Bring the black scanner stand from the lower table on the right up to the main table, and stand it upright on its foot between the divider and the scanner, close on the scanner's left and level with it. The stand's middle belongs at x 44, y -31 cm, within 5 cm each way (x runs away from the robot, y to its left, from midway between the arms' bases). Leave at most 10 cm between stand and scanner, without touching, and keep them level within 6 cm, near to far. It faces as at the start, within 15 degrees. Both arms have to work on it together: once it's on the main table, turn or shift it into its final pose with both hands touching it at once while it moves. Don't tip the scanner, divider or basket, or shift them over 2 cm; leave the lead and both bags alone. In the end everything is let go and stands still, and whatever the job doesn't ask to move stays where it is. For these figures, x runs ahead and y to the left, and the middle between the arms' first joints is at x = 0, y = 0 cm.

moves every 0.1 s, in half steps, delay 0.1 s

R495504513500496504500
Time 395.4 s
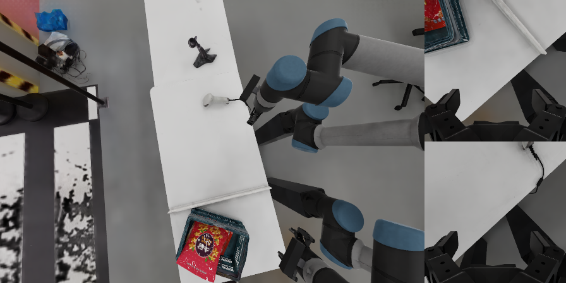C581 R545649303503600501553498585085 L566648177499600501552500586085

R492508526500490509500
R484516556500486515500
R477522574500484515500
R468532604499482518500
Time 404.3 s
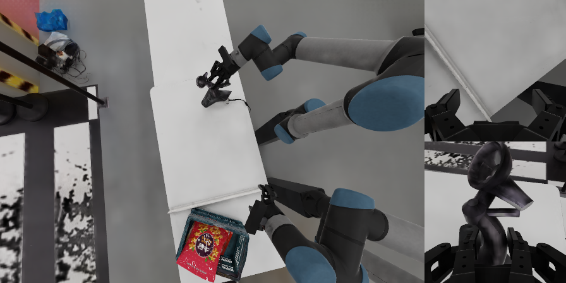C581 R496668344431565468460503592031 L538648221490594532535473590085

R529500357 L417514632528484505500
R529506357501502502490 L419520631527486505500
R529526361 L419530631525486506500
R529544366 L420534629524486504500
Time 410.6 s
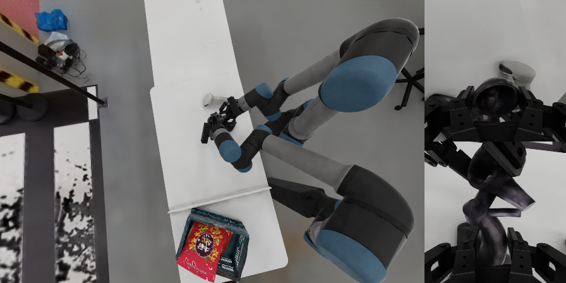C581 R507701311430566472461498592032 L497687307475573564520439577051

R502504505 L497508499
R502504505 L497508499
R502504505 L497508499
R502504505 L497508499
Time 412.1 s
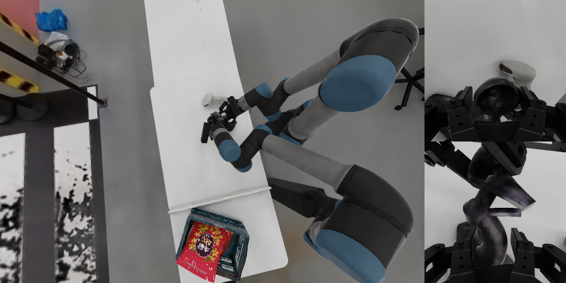C581 R507701312430566472462498592047 L497687307476573563520440577062

R503502501499500498505
hold
hold
hold
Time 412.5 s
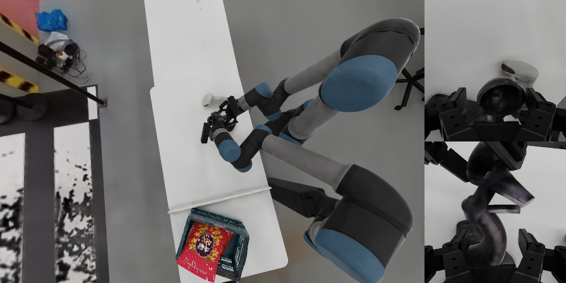C581 R507702312431566472462499592058 L497688307476574563520440578070

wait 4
R508490503503500497500 L503492497
R518480505503500492500 L504484489
R541452517507500486500 L510466474
R557434524508500483500 L515452460
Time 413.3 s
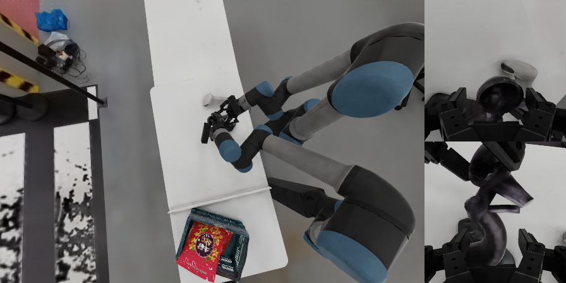C581 R510700312433569473462499592058 L497687306476574563520440578070

R568418533510500482516 L520434443500500500505
R567418531508500483516 L523424435500498500505
R551436525509502485525 L521426435500498500510
R535454519508502488512 L518434443501498502505
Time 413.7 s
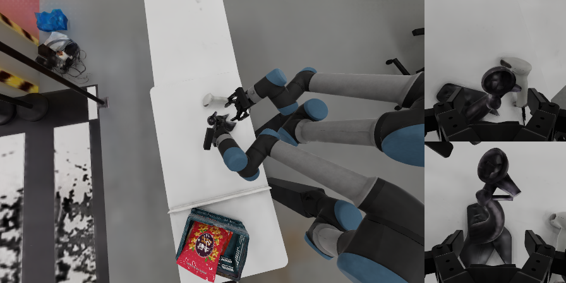C581 R521687317441577476461500592074 L501676297476574563520441578075

R514480511506500493510 L512454459501500502510
R505488506 L508468470502500499505
R499496503 L504486485502500499505
R498496505 L500492491
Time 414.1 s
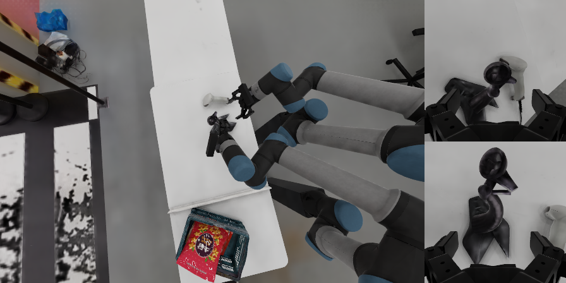C581 R525683318445580478461499592085 L503668291476574563520440578085

R498498505 L500496496
R497498503 L498496496
L498496496
L498496496
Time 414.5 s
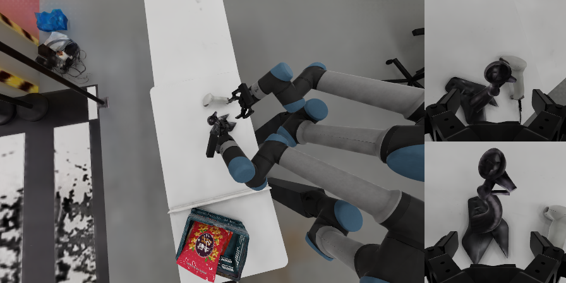C581 R524683318445580478461498592085 L503668290476574563520440577085

L499498498
hold
hold
hold
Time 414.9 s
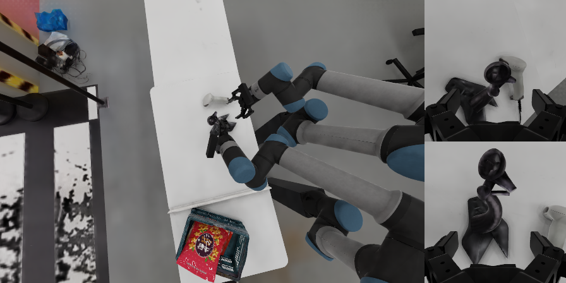C581 R524683318445580478461498592085 L503668290476573563520440577085

hold
hold
hold
hold
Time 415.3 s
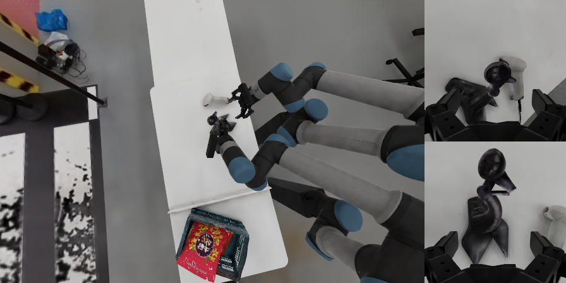C581 R524683319445580478461498592085 L503668290476573563520440577085

hold
hold
hold
hold
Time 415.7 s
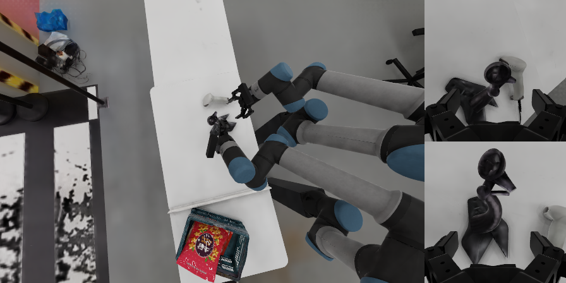C581 R524683319445580478461498592085 L503668290476573563520440577085

done
